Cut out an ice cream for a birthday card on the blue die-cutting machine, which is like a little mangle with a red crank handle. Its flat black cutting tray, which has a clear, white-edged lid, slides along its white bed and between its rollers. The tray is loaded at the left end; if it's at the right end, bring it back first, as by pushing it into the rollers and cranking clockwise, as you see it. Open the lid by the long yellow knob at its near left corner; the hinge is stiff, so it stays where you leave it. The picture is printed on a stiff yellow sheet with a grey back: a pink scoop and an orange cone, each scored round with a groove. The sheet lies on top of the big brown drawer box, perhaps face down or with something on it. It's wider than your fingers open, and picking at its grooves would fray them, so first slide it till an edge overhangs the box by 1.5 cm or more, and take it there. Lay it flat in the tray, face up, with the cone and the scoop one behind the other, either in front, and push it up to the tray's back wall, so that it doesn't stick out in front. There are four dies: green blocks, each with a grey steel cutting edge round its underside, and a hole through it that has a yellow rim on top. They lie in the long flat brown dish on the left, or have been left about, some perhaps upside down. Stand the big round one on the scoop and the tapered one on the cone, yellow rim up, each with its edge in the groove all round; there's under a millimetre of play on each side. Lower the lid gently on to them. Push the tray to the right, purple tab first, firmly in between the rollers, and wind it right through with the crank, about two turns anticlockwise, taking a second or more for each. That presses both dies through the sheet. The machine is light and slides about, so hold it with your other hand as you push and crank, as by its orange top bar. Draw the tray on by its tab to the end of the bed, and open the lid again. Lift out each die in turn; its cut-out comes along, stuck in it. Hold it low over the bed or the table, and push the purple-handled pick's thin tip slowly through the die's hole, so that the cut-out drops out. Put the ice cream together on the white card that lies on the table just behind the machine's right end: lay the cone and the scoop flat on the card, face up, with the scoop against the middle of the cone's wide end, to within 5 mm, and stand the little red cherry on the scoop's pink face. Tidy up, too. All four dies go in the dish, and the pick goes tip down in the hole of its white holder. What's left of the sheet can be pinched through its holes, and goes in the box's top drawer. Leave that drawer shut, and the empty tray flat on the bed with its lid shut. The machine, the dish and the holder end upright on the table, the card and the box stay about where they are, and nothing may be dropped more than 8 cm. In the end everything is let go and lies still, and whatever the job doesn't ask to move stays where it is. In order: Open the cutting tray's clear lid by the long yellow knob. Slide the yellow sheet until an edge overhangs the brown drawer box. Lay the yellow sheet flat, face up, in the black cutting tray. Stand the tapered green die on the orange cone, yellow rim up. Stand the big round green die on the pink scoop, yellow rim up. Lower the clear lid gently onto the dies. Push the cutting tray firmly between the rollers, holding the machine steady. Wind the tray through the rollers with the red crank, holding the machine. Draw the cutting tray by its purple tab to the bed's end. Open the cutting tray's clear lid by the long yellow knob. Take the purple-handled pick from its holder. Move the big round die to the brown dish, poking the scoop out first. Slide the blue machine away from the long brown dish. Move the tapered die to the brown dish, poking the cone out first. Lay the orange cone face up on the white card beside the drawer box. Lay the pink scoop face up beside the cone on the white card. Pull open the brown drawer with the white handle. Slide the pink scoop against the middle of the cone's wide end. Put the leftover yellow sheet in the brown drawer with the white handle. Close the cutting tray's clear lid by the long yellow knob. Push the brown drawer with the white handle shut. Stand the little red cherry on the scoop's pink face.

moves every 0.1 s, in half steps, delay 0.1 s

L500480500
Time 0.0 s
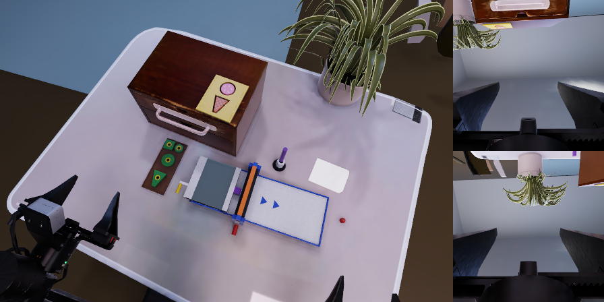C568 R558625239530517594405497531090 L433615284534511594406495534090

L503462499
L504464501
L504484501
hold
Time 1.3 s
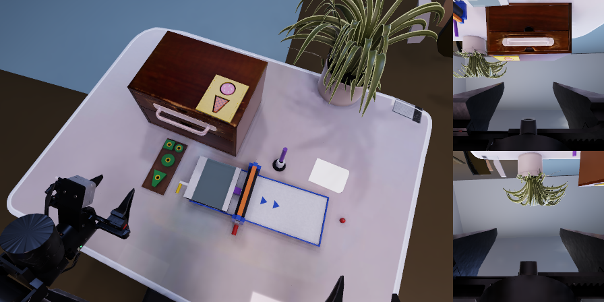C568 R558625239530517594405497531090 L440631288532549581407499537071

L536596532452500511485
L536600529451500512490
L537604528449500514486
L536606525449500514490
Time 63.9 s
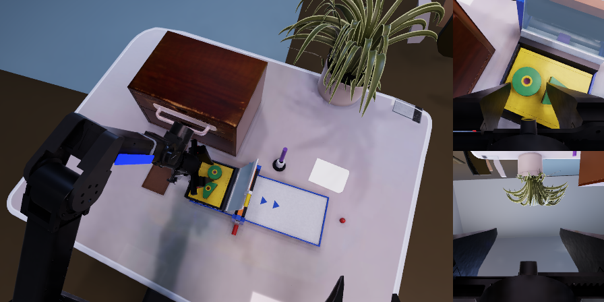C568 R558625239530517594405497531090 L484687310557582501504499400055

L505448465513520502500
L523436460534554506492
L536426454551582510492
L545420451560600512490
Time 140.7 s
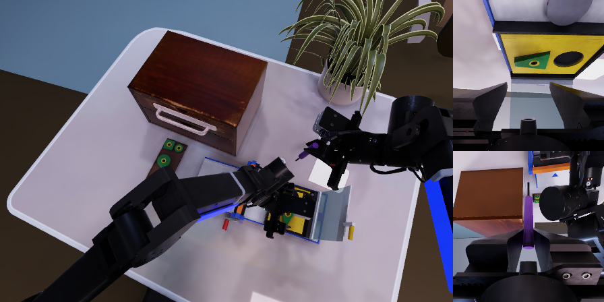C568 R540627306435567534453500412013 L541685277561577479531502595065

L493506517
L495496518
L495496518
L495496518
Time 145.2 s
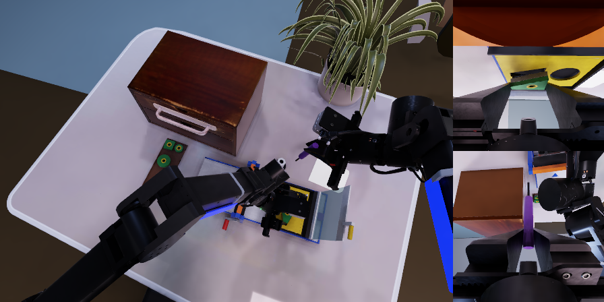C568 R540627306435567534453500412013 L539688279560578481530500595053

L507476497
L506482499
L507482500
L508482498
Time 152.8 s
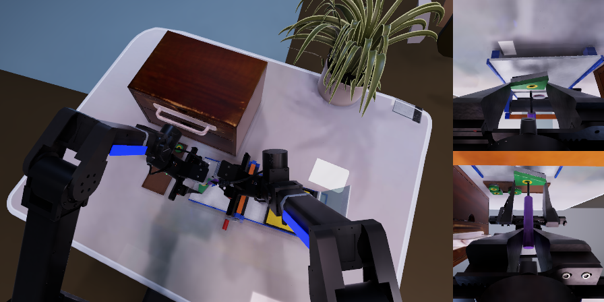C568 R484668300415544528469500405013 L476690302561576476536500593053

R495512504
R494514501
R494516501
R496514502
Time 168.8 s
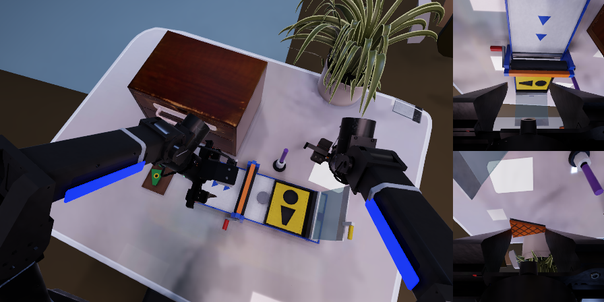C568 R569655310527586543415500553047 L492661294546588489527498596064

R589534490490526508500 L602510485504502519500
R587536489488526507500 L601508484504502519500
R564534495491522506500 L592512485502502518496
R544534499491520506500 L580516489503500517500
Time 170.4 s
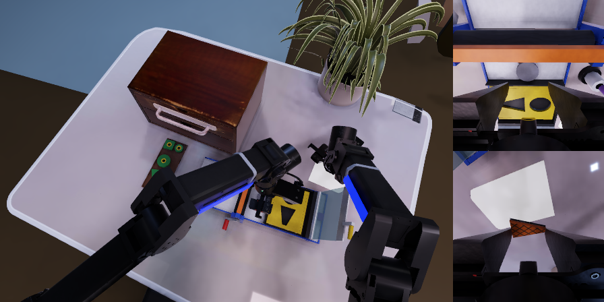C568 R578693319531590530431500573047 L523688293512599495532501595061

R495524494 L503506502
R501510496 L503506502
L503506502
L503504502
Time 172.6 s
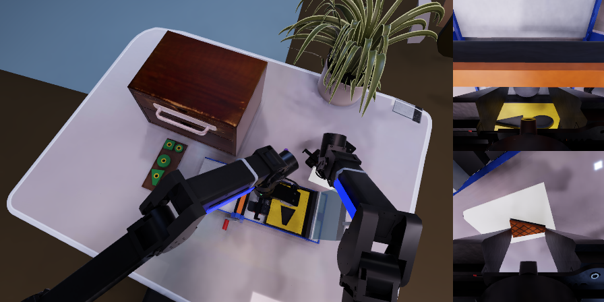C568 R578700318533590529432502573048 L523696294510599497531500595061

R502498501500500500507 L500504500500502500492
L498504499500502500492
L499504497499500502484
L499504497499500502484
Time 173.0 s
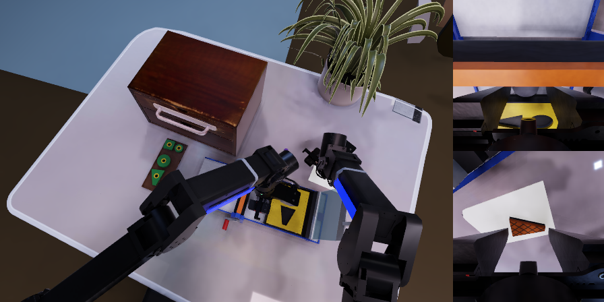C568 R578700318533590529432501574057 L523696294510599498531499595051

L497504498499500502484
L497504498500500500484
L497504498499500502484
L498502499499500502492
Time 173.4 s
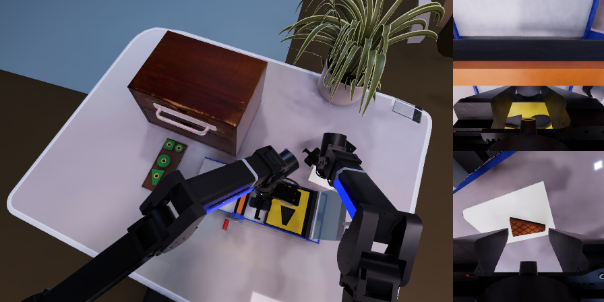C568 R578700318533590529432502573057 L523696294510599498531499595039

L498502499499500502492
L498502499500500500492
hold
hold
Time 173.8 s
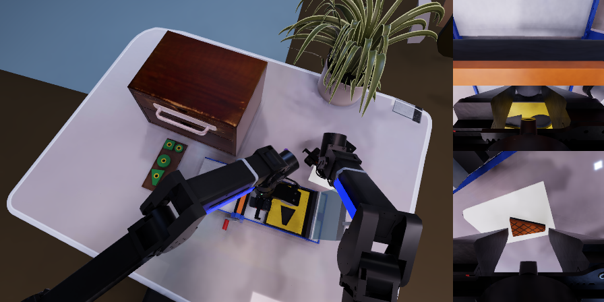C568 R578700318533590529432502573057 L523696294510599498531499595039

hold
hold
R502484501 L497496498
R502468501 L497488498
R514444505502502497500 L497466498
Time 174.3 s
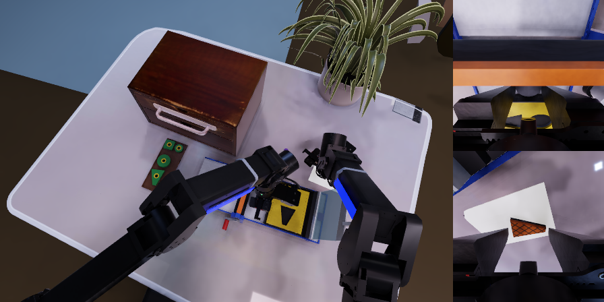C568 R578699317533590528432502573057 L523696294510599498531499595039

R528428509505504493500 L498446499
R541420504503506488500 L506412502497500493490
R547416498502506487500 L517388504498500484490
R540404484500500500500 L518384505497504476490
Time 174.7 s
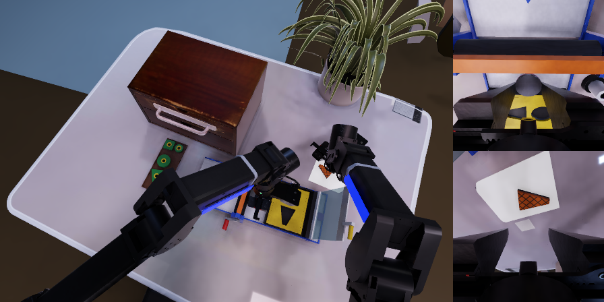C568 R583687318538588529434504575057 L522687293510599496531501595039

R529394469498494513500 L514390507499508473490
R510394453495490525500 L512412511514530454490
R492402444491488530500 L515424513531550437490
R459412446490486547500 L526426522550562427490
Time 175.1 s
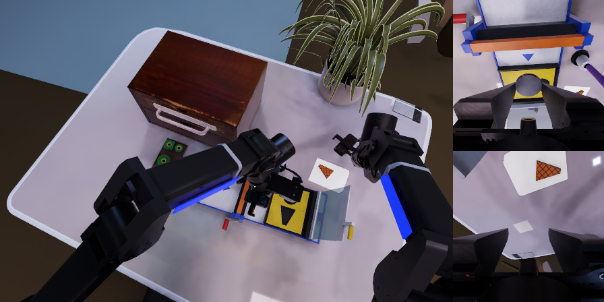C568 R589667313530591529432499574057 L521672292528596495540493591039

R432416454489484558500 L531422529560564427490
R411418464491486564500 L529420529568564432490
R400420469491486564500 L525420527573562436490
R395430472490488571500 L524418526579558440490
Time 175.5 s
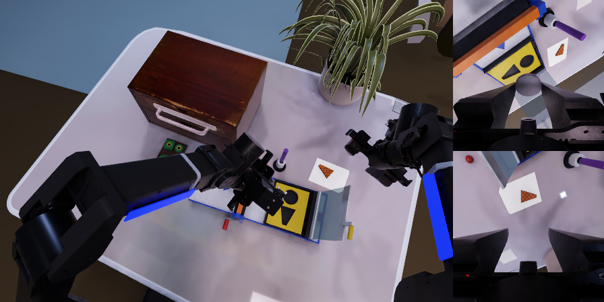C568 R578650306496597526431479569057 L523663295563577505559448562039

R390442473491490576500 L520416523584554441490
R391460472492496589500 L519416522589550444490
R394464478494502598500 L515418520593546449490
R398466486496506601500 L515418517596540454490
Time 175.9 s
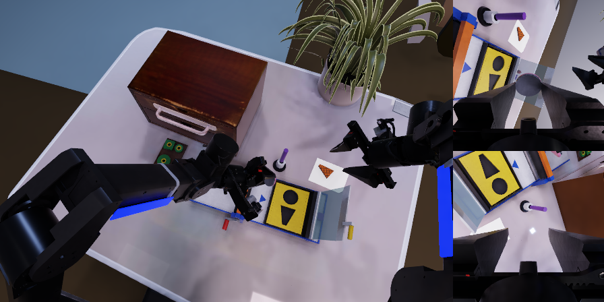C568 R557640303443579522451446568057 L525651298589544511544410500039

R396468490496506601500 L511424512597536457490
R406472492498504581500 L515424510589530461490
R420476494500504560500 L519424508580524467490
R436480498503502531500 L518436505561516474490
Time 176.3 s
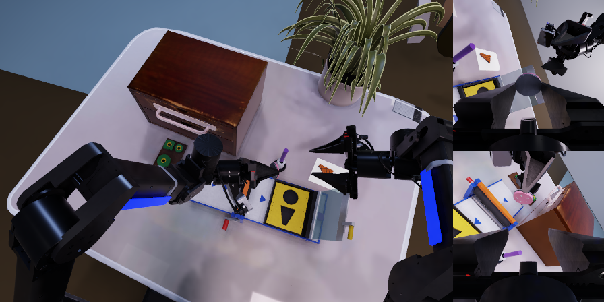C568 R543638301414546523483433572057 L526643299598520508521415452039

R450478500505502513500 L514448505548512479490
R472480502505502506500 L507466505528506488490
R488484504504502505500 L503474507514502493490
R496490499 L503480507506500495490
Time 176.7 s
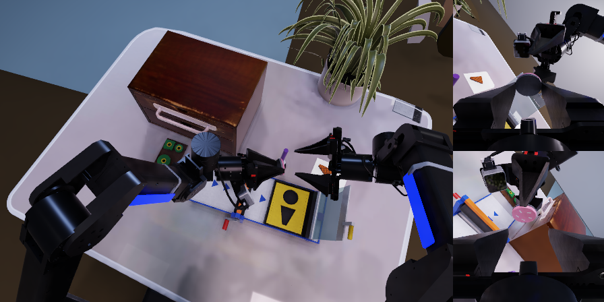C568 R535636300411538524489430570057 L528637299600509504510427432039

R498490499 L501482506
R498490499 L501484506
R498488499 L501484506
R497490498 L501486506
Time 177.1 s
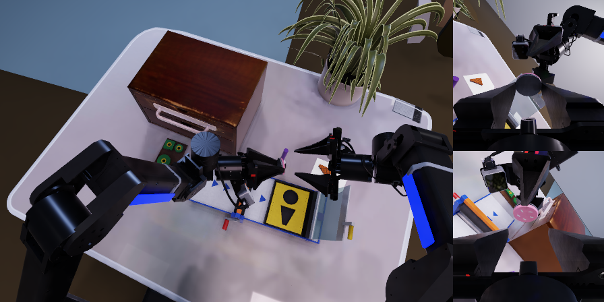C568 R535636301411537524489429570057 L528636299600508504509428431039

R498494499 L501490503
L502492501
L502494501
L500496500
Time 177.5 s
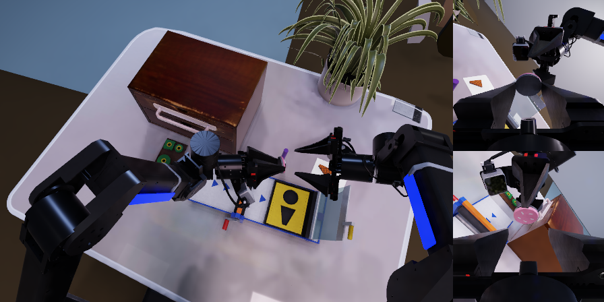C568 R535635300410536524490429570057 L529635300600507504508428431039

hold
hold
hold
hold
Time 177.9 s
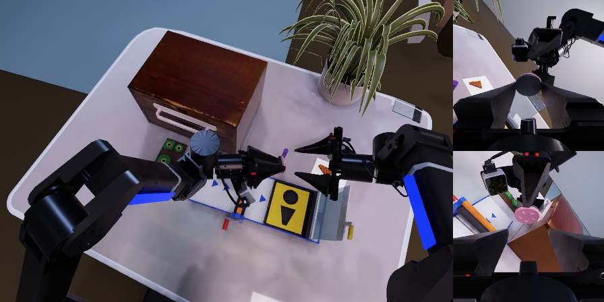C568 R535635300410536524490429570057 L529635300600507504508429430039

R488502504
R477506506
R469504503
R466498501
R473496501
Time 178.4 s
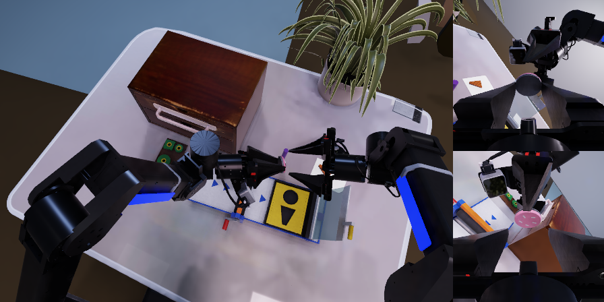C568 R531636300410536524491430571057 L529635300600507504508429430039

R480498501
R487500501
R494500501
hold
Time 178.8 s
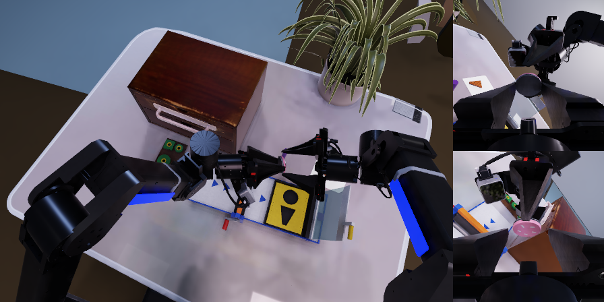C568 R527636300410536524491430571057 L529635300600507504508429430039

hold
R497498501501498498492
R497498501501498498492
R497498501501498498484
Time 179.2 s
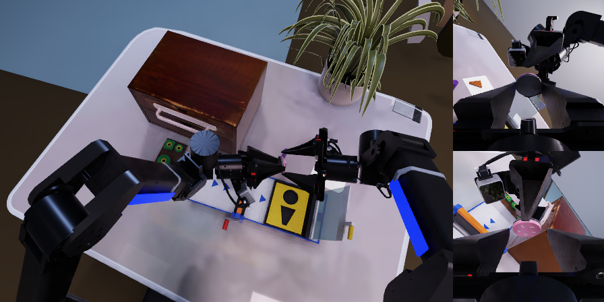C568 R527636300410536524491430571050 L529635300600507504508429430039

R500502500501498498484
R502500501501500498484
R501500503503500499484 L501504498
R501500503500500500484 L501504498
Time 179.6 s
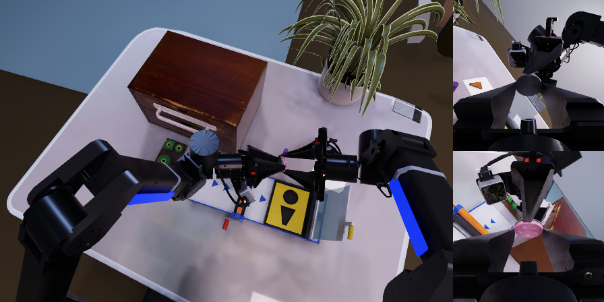C568 R527636300410537524490430571039 L528634300600506505508429430039

R502500501500500500492 L501504498
R500500500500500500492 L501504498
R500502500500500500492 L502504497
L501504496
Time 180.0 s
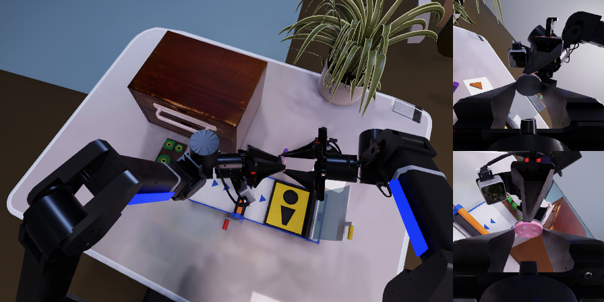C568 R527636300410537524490430571039 L529634300600506505508429430039

L501504496
L501502498
L501502498
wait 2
L499502497499500502522
L499500497500500500522
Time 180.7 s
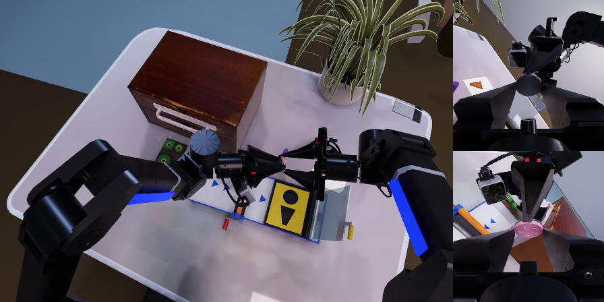C568 R527636300410537524490430571039 L529635300600507505508428431044

L497498501500500500515
L493494507
R506498499 L478494507
R510498500 L465494505
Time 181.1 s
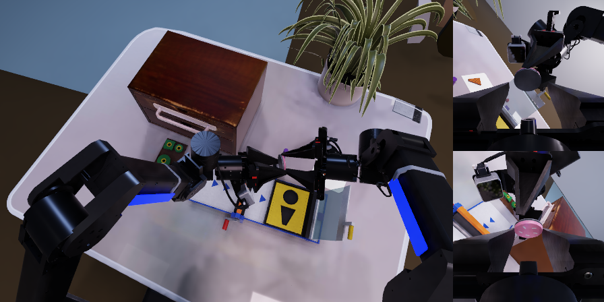C568 R527636301410537524490430570039 L528637298600509503508427432060

R529500503503500499490 L451488501
R549500507505498496490 L443486502505496496500
R558504508530490477490 L427490511496488499500
R554508503553480458490 L415496522485480504500
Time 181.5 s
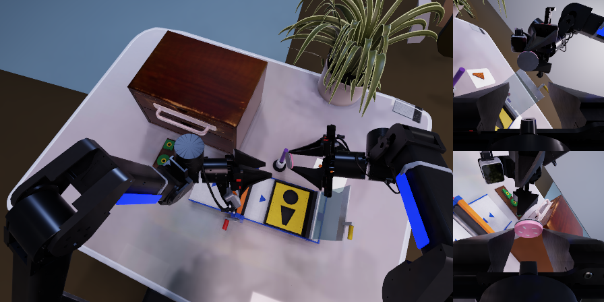C568 R535636302411539525486425565039 L517637297599509505510426433060

R553512507570472446490 L404504546464460510494
R555508511578470442490 L398510564448444513494
R570512511575470442490 L393518575439432514493
R583520513570468444490 L392524574438430516500
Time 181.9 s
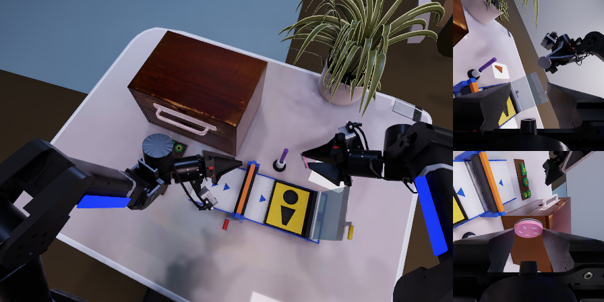C568 R543638303420552530455415529039 L501639305595520525529415457054

R599534507559466446490 L391526571441428513493
R610540505553464447490 L389528570443426512495
R614546500549464449490 L388530569446424512493
R615548498548462451490 L385528569447422510495
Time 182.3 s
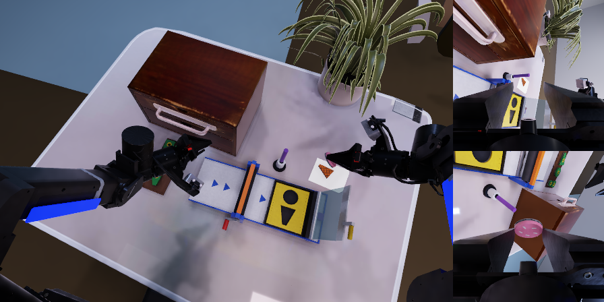C568 R564645305434565538426435482039 L479644319570546554546412514045

R608550501549460449490 L385526567453420509493
R605554502549460446490 L384526564457420510500
R587564504537466453490 L403530560467434509500
R570572507527472460490 L423532556476448508500
